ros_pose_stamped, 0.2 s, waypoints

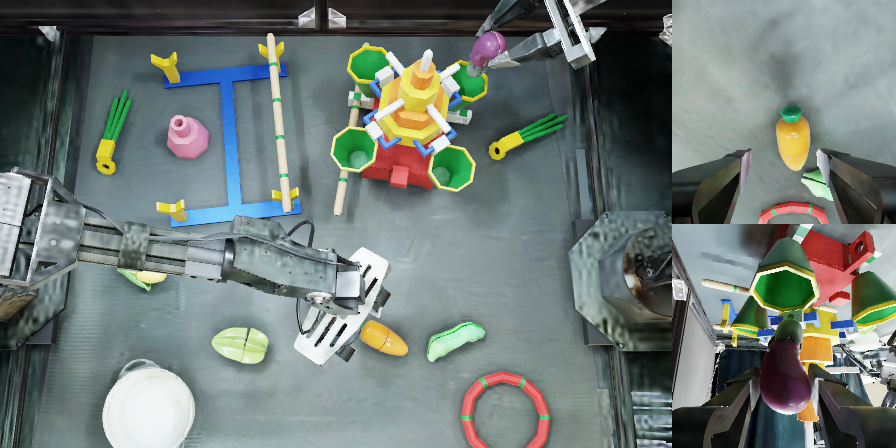R 275 -223 203, -21 80 -56, -97 -25 0, 35. L -76 -59 69, -14 -22 -97, 83 -56 0, 49. Camera -151 -21 908, 26 0 -97, 0 -100 0
right_pose: {position: {x: 0.2747, y: -0.2227, z: 0.2031}, orientation: {x: -0.699, y: 0.541, z: 0.370, w: 0.286}}
right_gripper: {position: 0.0346}
left_pose: {position: {x: -0.0761, y: -0.0592, z: 0.0693}, orientation: {x: 0.874, y: 0.467, z: -0.115, w: 0.064}}
left_gripper: {position: 0.0493}

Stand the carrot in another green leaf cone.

right_pose: {position: {x: 0.2763, y: -0.2233, z: 0.1970}, orientation: {x: -0.690, y: 0.549, z: 0.379, w: 0.283}}
right_gripper: {position: 0.0000}
left_pose: {position: {x: -0.0712, y: -0.0655, z: 0.0609}, orientation: {x: 0.867, y: 0.482, z: -0.113, w: 0.059}}
left_gripper: {position: 0.0497}
